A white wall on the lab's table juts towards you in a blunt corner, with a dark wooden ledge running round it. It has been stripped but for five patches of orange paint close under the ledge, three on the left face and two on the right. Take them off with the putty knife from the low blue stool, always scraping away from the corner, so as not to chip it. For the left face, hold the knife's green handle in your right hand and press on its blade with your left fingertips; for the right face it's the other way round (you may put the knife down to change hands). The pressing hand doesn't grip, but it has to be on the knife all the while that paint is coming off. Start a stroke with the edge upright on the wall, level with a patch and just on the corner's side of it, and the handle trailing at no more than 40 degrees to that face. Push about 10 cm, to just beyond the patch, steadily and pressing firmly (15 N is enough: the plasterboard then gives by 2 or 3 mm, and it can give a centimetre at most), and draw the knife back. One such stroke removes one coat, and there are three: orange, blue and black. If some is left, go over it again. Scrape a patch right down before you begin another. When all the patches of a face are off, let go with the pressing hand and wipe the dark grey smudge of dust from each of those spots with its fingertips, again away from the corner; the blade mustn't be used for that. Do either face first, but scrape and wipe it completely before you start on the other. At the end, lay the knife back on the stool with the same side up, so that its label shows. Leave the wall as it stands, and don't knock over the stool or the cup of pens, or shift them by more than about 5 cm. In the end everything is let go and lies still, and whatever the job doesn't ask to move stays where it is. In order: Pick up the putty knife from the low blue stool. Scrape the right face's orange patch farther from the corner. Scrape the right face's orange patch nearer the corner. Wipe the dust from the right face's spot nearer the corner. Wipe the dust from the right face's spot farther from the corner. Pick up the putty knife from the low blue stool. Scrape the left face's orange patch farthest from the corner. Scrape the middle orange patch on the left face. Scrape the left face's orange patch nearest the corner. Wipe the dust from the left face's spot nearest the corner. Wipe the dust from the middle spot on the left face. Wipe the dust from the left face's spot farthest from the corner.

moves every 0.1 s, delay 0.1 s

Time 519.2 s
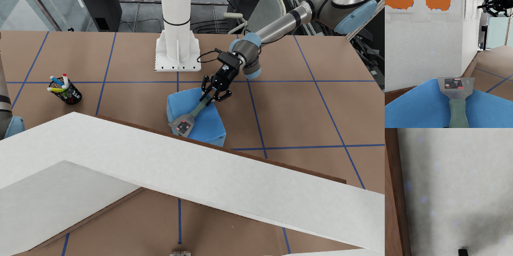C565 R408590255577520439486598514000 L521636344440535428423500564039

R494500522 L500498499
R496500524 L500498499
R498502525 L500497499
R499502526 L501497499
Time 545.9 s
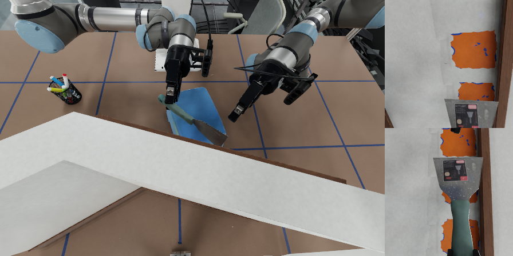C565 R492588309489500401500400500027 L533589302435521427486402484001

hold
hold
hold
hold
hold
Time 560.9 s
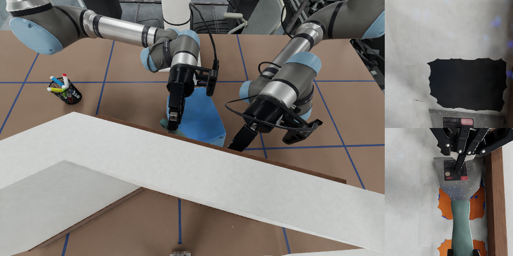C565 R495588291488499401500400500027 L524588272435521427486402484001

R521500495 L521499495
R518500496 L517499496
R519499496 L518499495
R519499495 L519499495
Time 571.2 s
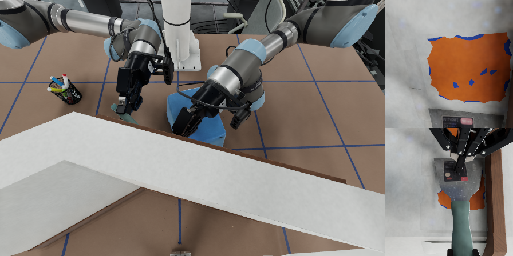C565 R464588301489500401500400500027 L492588282435521427485402484001

R501499496 L502499496
R500499497 L501499497
R500499497 L501499497
R500499498 L501499498
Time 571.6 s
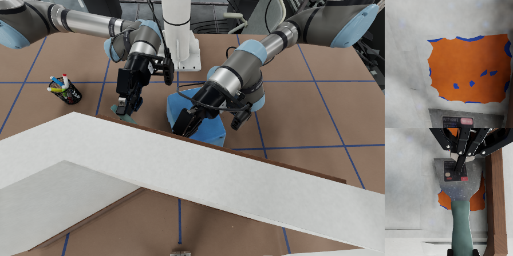C565 R464588300489500401500400500027 L493588281435521427486402484001

R500499498 L501499498
R500499498 L501499498
R500499498 L501499498
R500499498 L501499498
R503499497 L504499497
R505499497 L506499497
R511498495 L512498495
R516498494 L517498494
R520499493 L521499493
R517499494 L518499494
R518499494 L520499494
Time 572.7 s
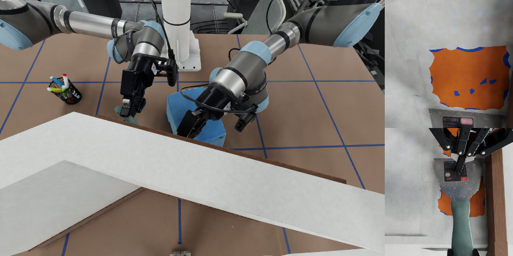C565 R467588299489500401500400500027 L496588280435521427485402484001

R519499494 L521499494
R521499493 L523499494
R518499494 L519499495
R519498494 L520499494
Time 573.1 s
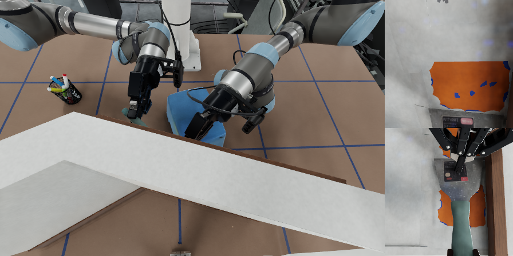C565 R472588298489500401500400500027 L500588279435521427486402484001

R519498493 L521499494
R521498493 L522499493
R517498494 L519499494
R518499493 L520499494
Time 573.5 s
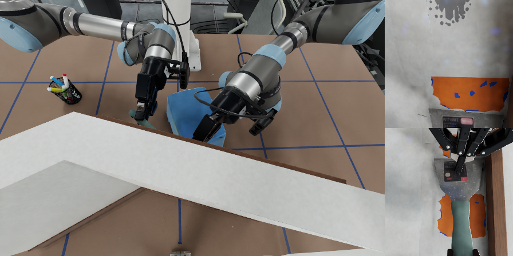C565 R476588297489500401500400500027 L504588278435521427486402484001

R519499493 L521499494
R521499493 L523499493
R517499494 L519499494
R518499494 L520499494
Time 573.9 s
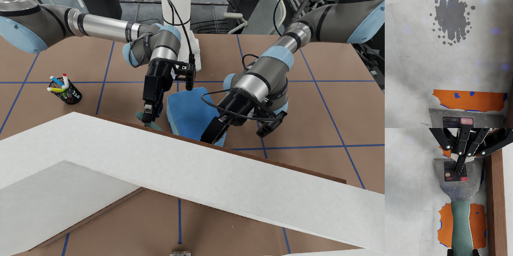C565 R481588295489500401500400500027 L509588277435521427485402484001

R519498493 L521499494
R521498493 L523499493
R517498494 L519499494
R515498498 L516499499
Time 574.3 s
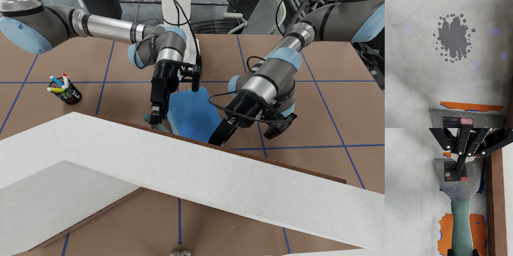C565 R485588294489500401500400500027 L513588275435521427486402484001

R512499502 L514499503
R503499505 L505499506
R495499507 L496499507
R487500507 L488499507
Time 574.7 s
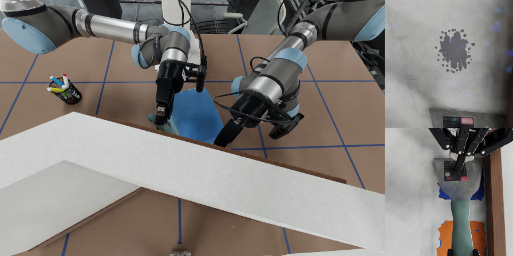C565 R487588294489500401500400500027 L516588276435521427486402484001

R481500507 L482501508
R478500507 L479501508
R477500507 L476499508
R476500507 L476499508
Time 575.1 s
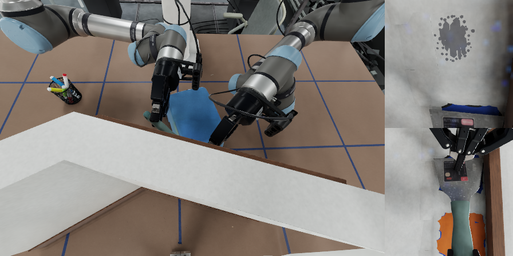C565 R484588296489500401500400500027 L513588277436521427486402484001

R476500507 L475499508
R480500506 L479499507
R480500505 L479500506
R480500505 L479500505
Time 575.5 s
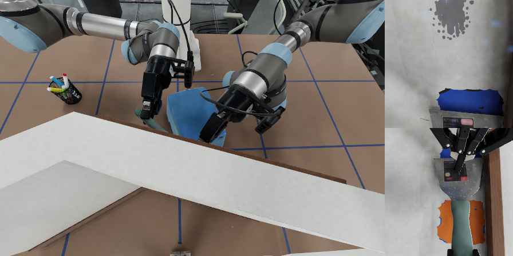C565 R478588298489500401500400500027 L507588279436521427486402484001

R478500504 L478500505
R477500504 L477500505
R476500504 L476501505
R475499504 L476501504
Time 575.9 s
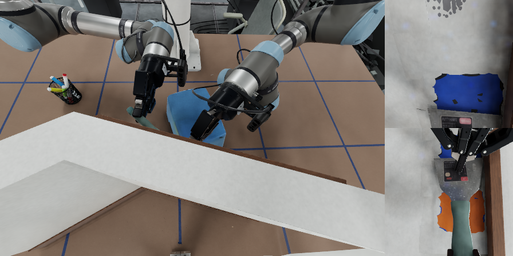C565 R473588299489500401500400500027 L502588280435521427486402485001

R475499504 L475501504
R475499504 L475501504
R479499503 L479501504
R486499501 L486501501
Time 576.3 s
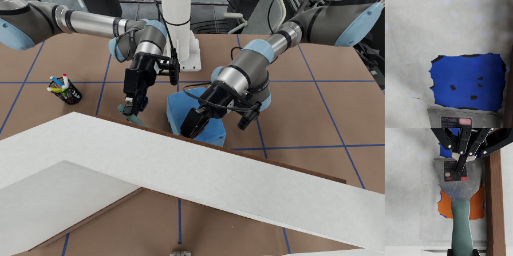C565 R468588300489500401500400500027 L496588281435521427486402485001

R492499498 L493501498
R497499495 L498501496
R500499493 L501501494
R507499492 L508501493
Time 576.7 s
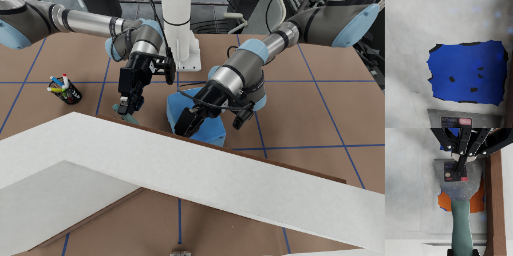C565 R465588300489500401500400500027 L494588281435521427486402484001

R513499492 L514500492
R519499492 L519499492
R516499494 L517499494
R518499494 L519499494
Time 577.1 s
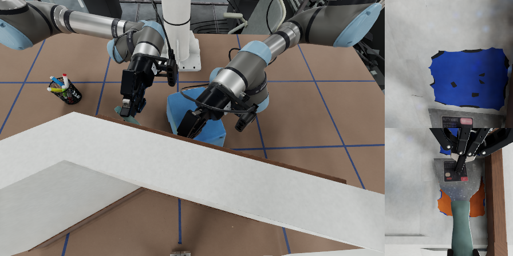C565 R467588299489500401500400500027 L495588280435521427486402484001

R519499493 L520499494
R521499493 L523499493
R518499494 L519499494
R518499494 L520499494
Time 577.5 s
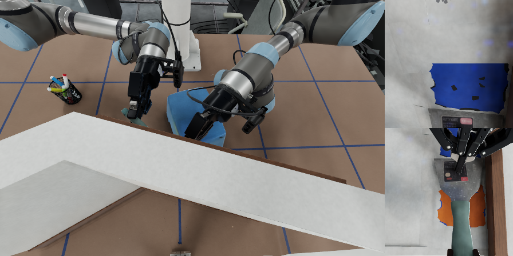C565 R472588298489500401500400500027 L500588279435521427486402484001

R519499493 L521499494
R521499493 L523499494
R517499494 L519499494
R518499494 L520499494
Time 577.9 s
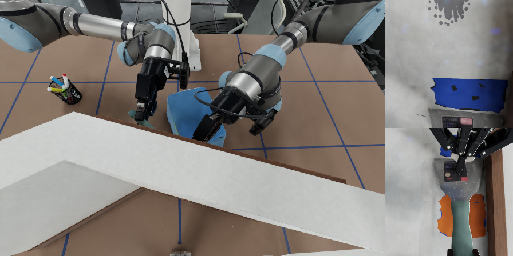C565 R476588297489500401500400500027 L504588278435521427486402484001

R519499493 L521499494
R521499493 L523499493
R518499494 L519499494
R518499493 L520499494
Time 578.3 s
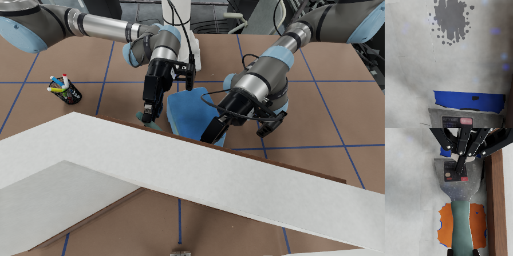C565 R480588295489500401500400500027 L509588276435521427486402484001

R519498493 L521499494
R521498493 L523499493
R517498494 L519499494
R515498498 L516499499
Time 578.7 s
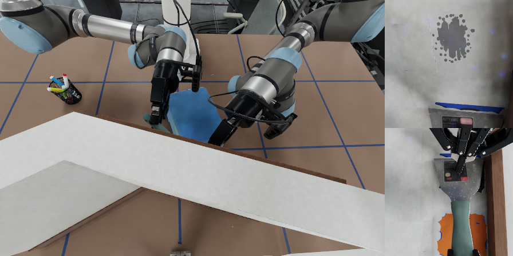C565 R485588294489500401500400500027 L513588275435521427486402484001

R512499503 L514499504
R503499505 L505499506
R495499507 L496499508
R487499508 L488500508
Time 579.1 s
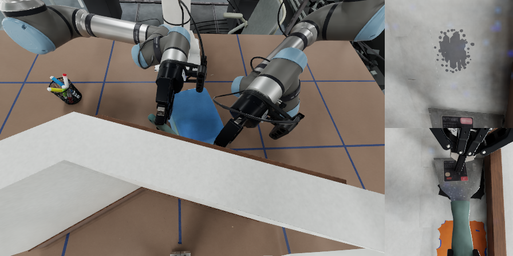C565 R487588294489500401500400500027 L516588276435521427486402484001

R481500507 L482501508
R478500507 L479501508
R477500507 L476500508
R476500507 L476500508
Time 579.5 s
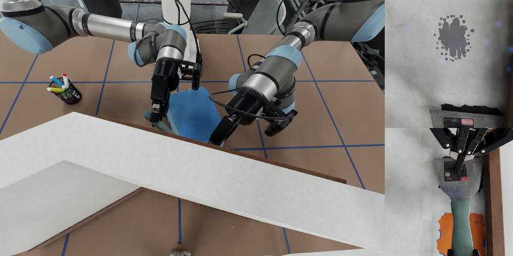C565 R484588296489500401500400500027 L513588277436521427486402484001

R476500507 L476500508
R480500506 L480500506
R480500505 L479500506
R480500505 L479499505
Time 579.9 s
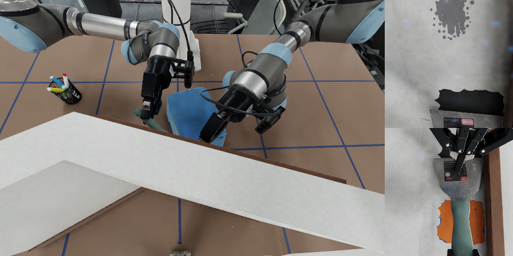C565 R478588298489500401500400500027 L507588279435521427486402484001

R478500504 L477499505
R477500504 L476500505
R476500504 L476500505
R475500504 L476501504
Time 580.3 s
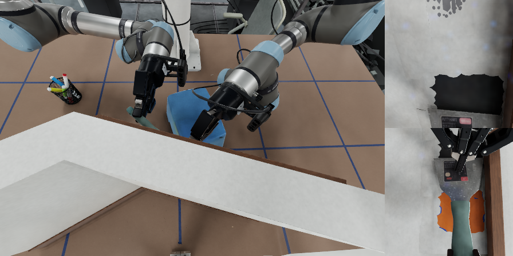C565 R473588299489500401500400500027 L502587280435521427486402485001

R475499504 L476501504
R475499504 L475501504
R479499504 L479501504
R486499501 L486501501
